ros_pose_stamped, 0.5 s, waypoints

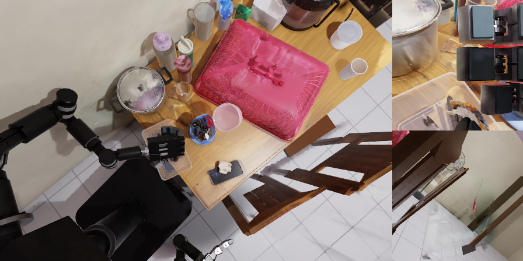R 342 -470 185, 93 -1 -35, 2 100 1, 114, tips -112 -40 144, -162 -174 130, -136 -195 131, -110 -214 123. L 479 102 151, 19 58 -79, 98 -11 16, 0, tips -112 75 123, -93 90 107, -55 89 102, -33 107 97. Camera 507 -60 1286, 8 8 -99, 69 -72 0
right_pose: {position: {x: 0.3415, y: -0.4702, z: 0.1853}, orientation: {x: 0.011, y: 0.823, z: 0.001, w: 0.568}}
right_gripper: {position: 0.1140}
right_thumb: {thumb_x: -0.1118, thumb_y: -0.0403, thumb_z: 0.1442}
right_index: {index_x: -0.1617, index_y: -0.1739, index_z: 0.1304}
right_middle: {middle_x: -0.1359, middle_y: -0.1951, middle_z: 0.1307}
right_ring: {ring_x: -0.1095, ring_y: -0.2145, ring_z: 0.1229}
left_pose: {position: {x: 0.4793, y: 0.1015, z: 0.1514}, orientation: {x: -0.689, y: -0.650, z: -0.283, w: 0.152}}
left_gripper: {position: 0.0000}
left_thumb: {thumb_x: -0.1124, thumb_y: 0.0747, thumb_z: 0.1229}
left_index: {index_x: -0.0930, index_y: 0.0900, index_z: 0.1066}
left_middle: {middle_x: -0.0550, middle_y: 0.0887, middle_z: 0.1023}
left_ring: {ring_x: -0.0332, ring_y: 0.1068, ring_z: 0.0975}

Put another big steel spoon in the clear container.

right_index: {index_x: -0.1615, index_y: -0.1737, index_z: 0.1305}
right_middle: {middle_x: -0.1357, middle_y: -0.1949, middle_z: 0.1308}
right_ring: {ring_x: -0.1091, ring_y: -0.2140, ring_z: 0.1231}
left_pose: {position: {x: 0.4633, y: 0.0512, z: 0.1010}, orientation: {x: -0.719, y: -0.614, z: -0.294, w: 0.142}}
left_thumb: {thumb_x: -0.1129, thumb_y: 0.0746, thumb_z: 0.1229}
left_index: {index_x: -0.0932, index_y: 0.0900, index_z: 0.1056}
left_middle: {middle_x: -0.0550, middle_y: 0.0888, middle_z: 0.1027}
left_ring: {ring_x: -0.0334, ring_y: 0.1071, ring_z: 0.0977}
